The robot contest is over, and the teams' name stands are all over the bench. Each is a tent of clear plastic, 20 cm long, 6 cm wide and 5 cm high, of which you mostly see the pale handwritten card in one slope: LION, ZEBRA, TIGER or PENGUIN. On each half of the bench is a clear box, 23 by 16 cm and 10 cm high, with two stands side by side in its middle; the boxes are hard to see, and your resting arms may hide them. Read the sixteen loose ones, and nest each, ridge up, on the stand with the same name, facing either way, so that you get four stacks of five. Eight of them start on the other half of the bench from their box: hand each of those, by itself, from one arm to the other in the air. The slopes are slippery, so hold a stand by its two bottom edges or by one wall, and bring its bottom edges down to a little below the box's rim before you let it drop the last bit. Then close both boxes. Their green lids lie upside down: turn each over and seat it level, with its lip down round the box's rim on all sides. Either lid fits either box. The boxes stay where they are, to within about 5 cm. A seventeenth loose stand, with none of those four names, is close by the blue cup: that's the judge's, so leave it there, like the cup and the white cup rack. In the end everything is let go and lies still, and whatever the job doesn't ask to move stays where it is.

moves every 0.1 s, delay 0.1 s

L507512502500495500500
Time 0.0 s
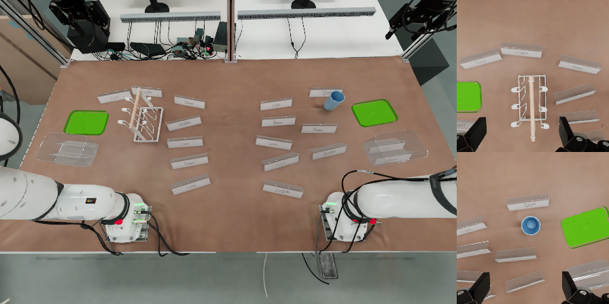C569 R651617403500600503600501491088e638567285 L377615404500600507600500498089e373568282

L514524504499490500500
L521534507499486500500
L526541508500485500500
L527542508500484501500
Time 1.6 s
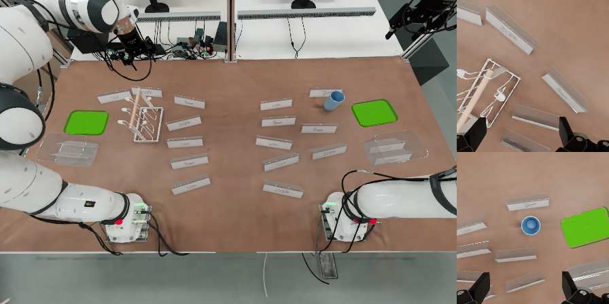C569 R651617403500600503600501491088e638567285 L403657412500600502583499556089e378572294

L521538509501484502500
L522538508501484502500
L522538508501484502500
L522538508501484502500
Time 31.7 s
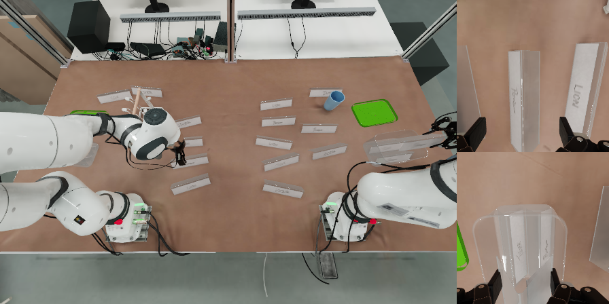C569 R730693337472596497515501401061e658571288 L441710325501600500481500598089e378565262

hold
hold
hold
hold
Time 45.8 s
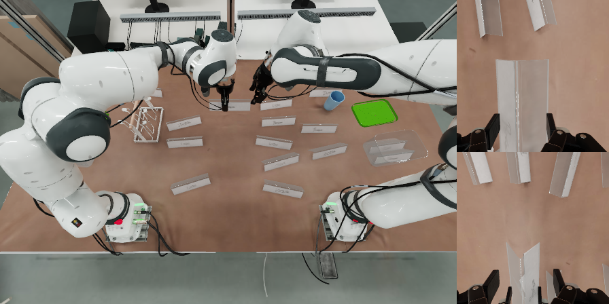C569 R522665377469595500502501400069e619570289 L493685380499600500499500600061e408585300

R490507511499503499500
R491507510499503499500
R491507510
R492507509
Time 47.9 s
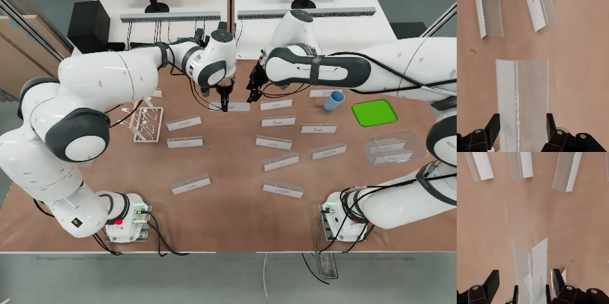C569 R518667380470595500500500400069e616572293 L492685380499600500499500600061e408584300

hold
hold
hold
hold
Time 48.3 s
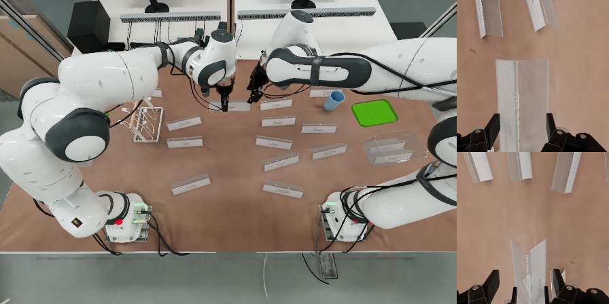C569 R519667380470595500499500400069e616572293 L492685380499600500499500600061e408584300

hold
R496511500500500500519
R493522500500500500519
R489532501500500500519
R485536504501500500508
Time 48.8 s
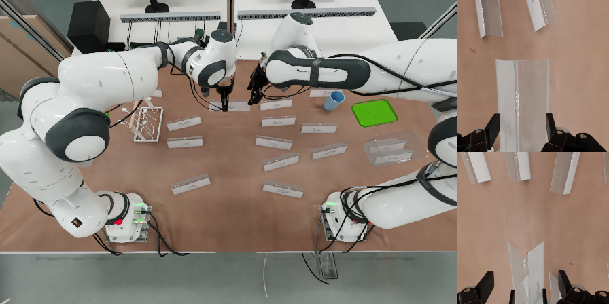C569 R519669379470596499500499400084e616572293 L492685380499600500499500600061e408584300

R485532507
R484529508
R485526509
R487523509
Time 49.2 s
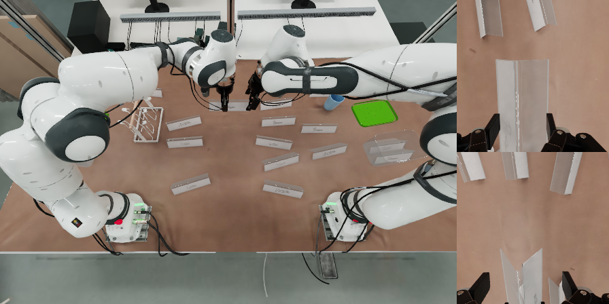C569 R517677378471596499500500400088e614574295 L492685380499600500499500600061e408584300

R488520509
R488518508
R489517508
R489516508
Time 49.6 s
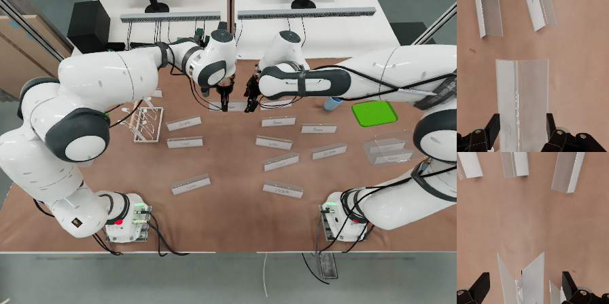C569 R516681378471596499500499400088e613575297 L492685380499600500499500600061e408584300

R489516508
R489517508
R490514508
R490512508
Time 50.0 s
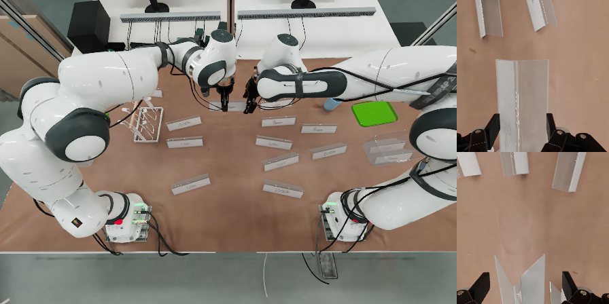C569 R515684378471596499500500400088e612576298 L492685380499600500499500600061e408584300

R491509508
R492508508
R492507508
R492507508
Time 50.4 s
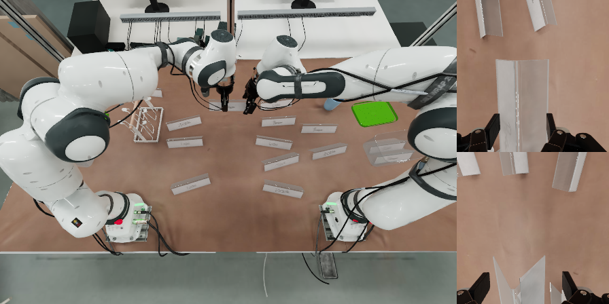C569 R515685378471596500500500400088e612576299 L492685380499600500499500600061e408584300

R492507507
R493505505
R494502504
R496499503
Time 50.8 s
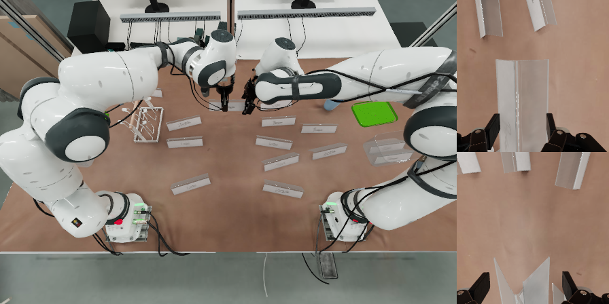C569 R513687379471596500500500400088e611577300 L492685380499600500499500600061e408584300

R498497502
R500497501
R501498499
R502500498
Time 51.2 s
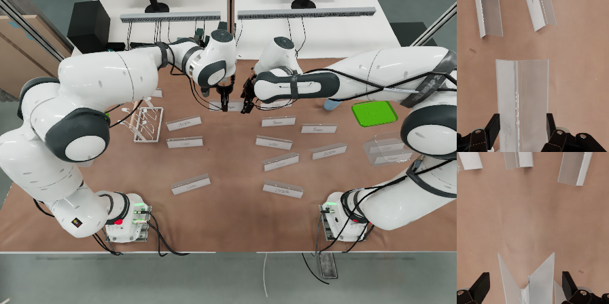C569 R512686380470595501499501400088e610578301 L492685380499600500499500600061e408584300

R502500498
R502500498
R502500498
R502500498
R502500498
R502500499
hold
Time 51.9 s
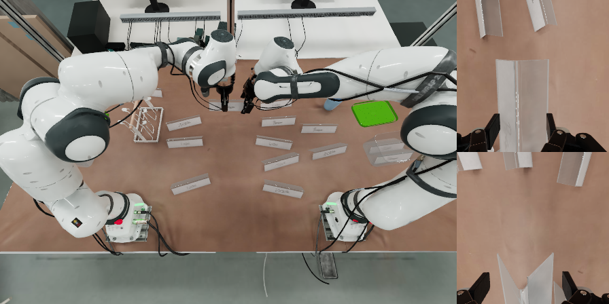C569 R512687380470595500500500400088e610578301 L492685380499600500499500600061e408584300

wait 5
R501499499500500500460
R501499499500500500460
R501499499500500500460
R501499499500500500460
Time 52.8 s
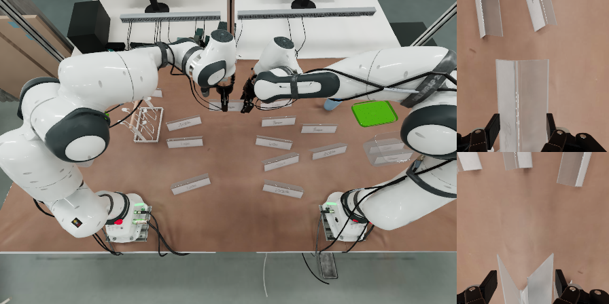C569 R512687380470596500500500400068e610578301 L492685380499600500499500600061e408584300

R501499500500500500460
R501499500500500500460
R501499500500500500460
hold
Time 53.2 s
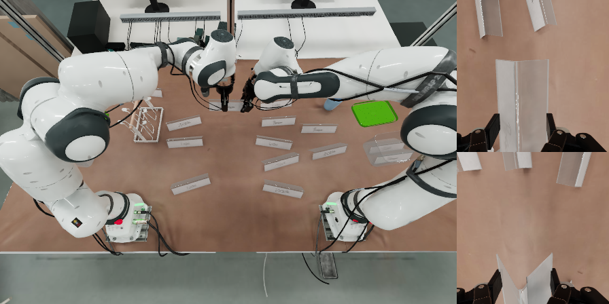C569 R512687380470596500500500400061e610578301 L492685380500600500499500600061e408584300

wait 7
L500500500499500500529
L500500500499500500529
L500500500499500500529
L500500500499500500523
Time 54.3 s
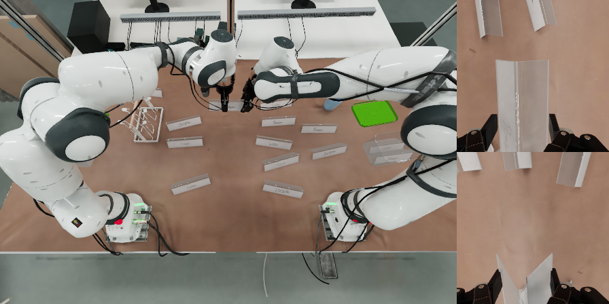C569 R513686380471596500500500400061e610578301 L492685380500600500499500600073e408584300

L500499500499500500509
R498501498
R498501498
R498501498
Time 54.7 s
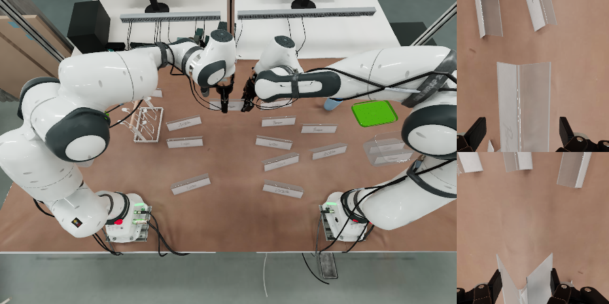C569 R513686380471596500499500400061e611578301 L492685380500600500499500600089e408584300

R498501498
R498501498
R498501498
hold
hold
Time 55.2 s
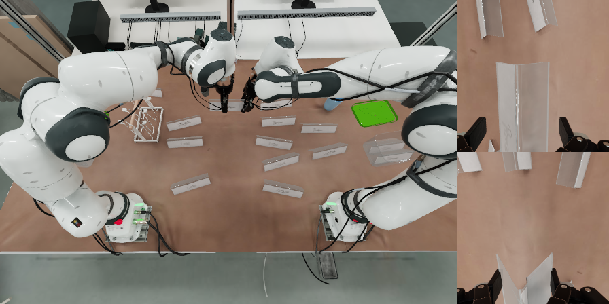C569 R513686380471596500500500400061e611578301 L492685380500600499499501600089e408584300

hold
L492490500
L484479500
R515500501 L474471504
R530500501 L466465507
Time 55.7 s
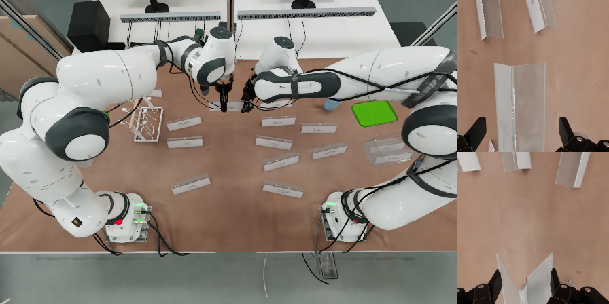C569 R513686379471596500500500400061e611577301 L491683381499600499500501600089e407584300

R543500502 L462464508
R551498502 L460476514
R553497501 L460489519501499500500
R552496500500499503490 L460499522501498500500
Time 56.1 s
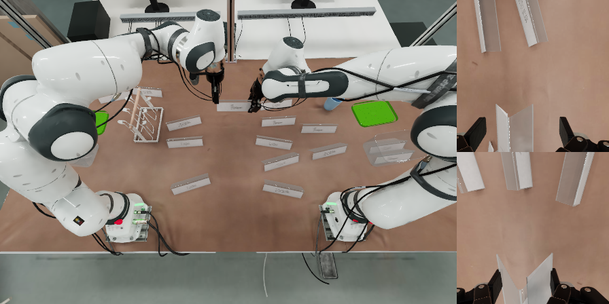C569 R524688380473596500499500400061e614575298 L482674386500600499500501600089e403581299

R551497500500498503490 L461507525
R550497500501498503490 L463509527501498500500
R548498501501498502490 L466511529
R548498501500498502490 L468512531501498500500
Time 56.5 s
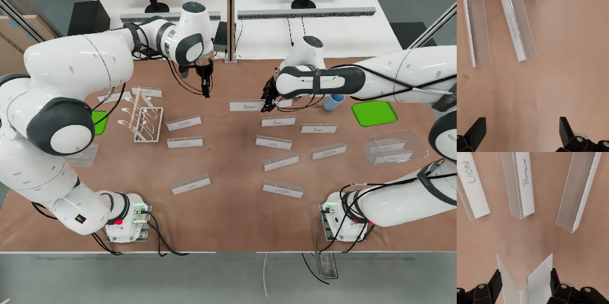C569 R539688381472596500501500400061e620572294 L470674394499600498498502600089e400581301

R547497501500497502490 L470513533502497499500
R547497501500497503490 L472512536502497499500
R547497500499497503490 L472511537502498499500
R547496499499497503490 L471510537
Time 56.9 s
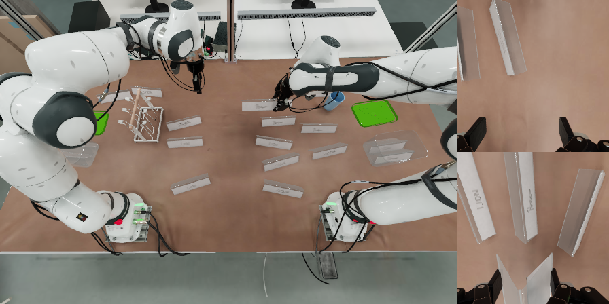C569 R554688383473596500503501400061e623570290 L460678403499600498496502600089e398583305

R546496499499497503490 L471510537502498499500
R546496499500497503490 L470510536502498500500
R546496499500497503490 L469510535502498500500
R545496498500497503490 L469510534502498500500
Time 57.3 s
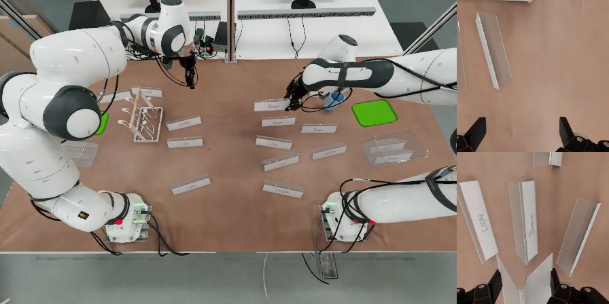C569 R569689384473596499505500400061e627568287 L450681412500600498495502600089e396586310

R545495497499498503490 L467510533502498500500
R545495497499498503490 L465510532502498500500
R544495497500497503490 L465509530502498500500
R544495497500497503490 L464509529502498500500
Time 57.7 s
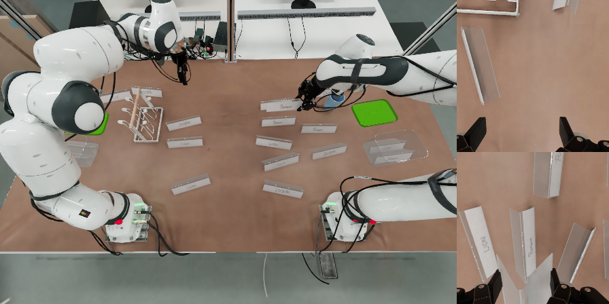C569 R584690384474596498507500400061e630567285 L439684421500600498493502600089e394589314

R544495496500497503490 L463509528502498500500
R544495495500497503490 L462509527502498500500
R545495495500497503490 L461510525502498500500
R545496494500497503490 L460510524502498500500
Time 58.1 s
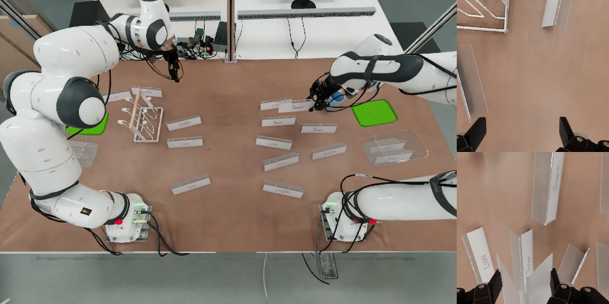C569 R598690384473596497509499400061e632567283 L427687428500600497491503600089e391591318

R545496494500497502490 L461510524503498500500
R546496493501497502490 L460509523503498500500
R546496492501496502490 L459509522503498501500
R547496491501496501490 L459509520503498501500
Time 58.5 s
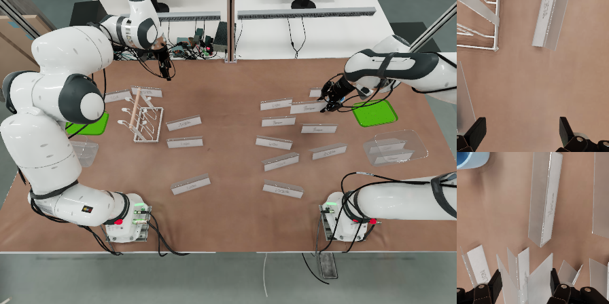C569 R612690383472596497510499400061e635566281 L414690433501600497489503599089e387593321

R548496490501496501490 L458509519503498501500
R548496489500496500490 L457509518503498500500
R548496489500496500490 L457509517
R548496488500496500490 L456509516
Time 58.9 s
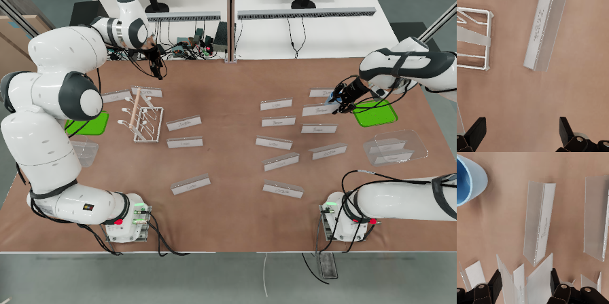C569 R627691380472596496512499401061e637566280 L401693437501600498487503599089e384595323

R548496488501496501490 L455509514502498501500
R547496487501496501490 L456509513502498501500
R547496486501496500490 L456509512502498501500
R547496485501496500490 L455509511503498501500
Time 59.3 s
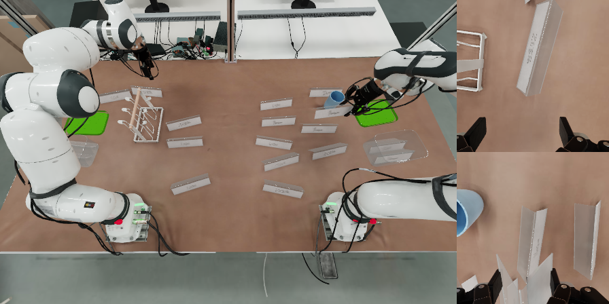C569 R641691377472596496514499401061e639566279 L387696439501600497486503599089e379597325

R546496485501496500490 L455509510503498501500
R546496484501496501490 L455509507503498501500
R547496484500497501490 L454508505503498502500
R547496484 L455508504502498502500
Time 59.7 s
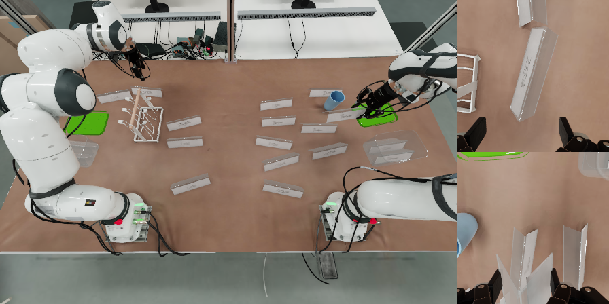C569 R655692373472596495515500401061e642566279 L374699441501600498484503599089e375598326

R547496484 L454508501502498501500
R547496485 L454509500502498501500
R547496486 L454509499503498501500
R548496486 L453509497503498502500
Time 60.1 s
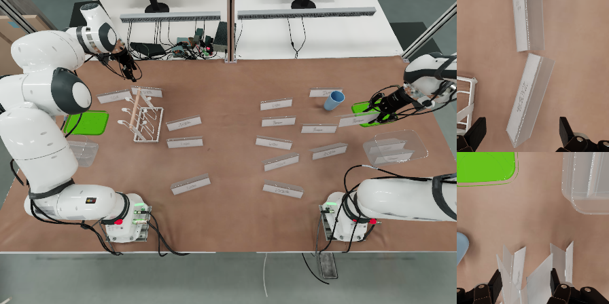C569 R668692367472596495515500401061e644566278 L360701440502600497482503598089e370599327

R549497486 L454509494502499502500
R549498486 L455509491502499502500
R550499485 L455509490
R551500485 L454509490502498501500
